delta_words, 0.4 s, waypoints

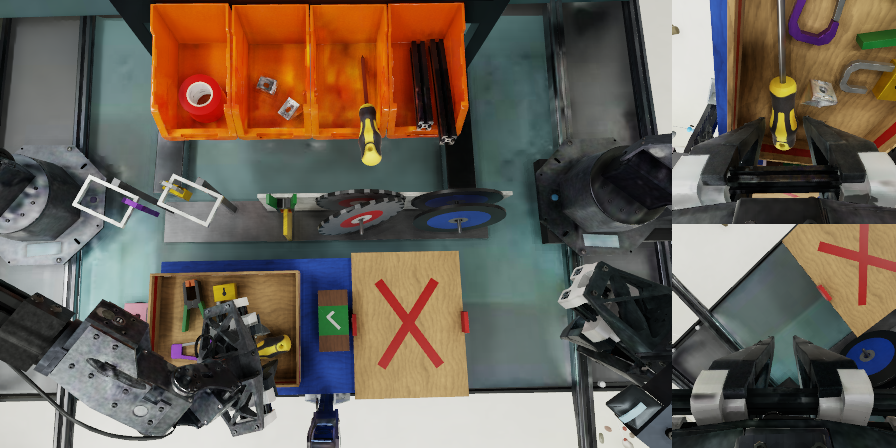R 279 441 -57, -17 96 -20, -77 0 64, 20. L -87 569 -85, 26 96 7, -28 1 96, 37. Camera 682, 2 99 16, 100 -2 0

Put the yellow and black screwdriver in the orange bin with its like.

R right 0 tipaway 0 L right 1 down 2 away 1 ccw 1 open 2
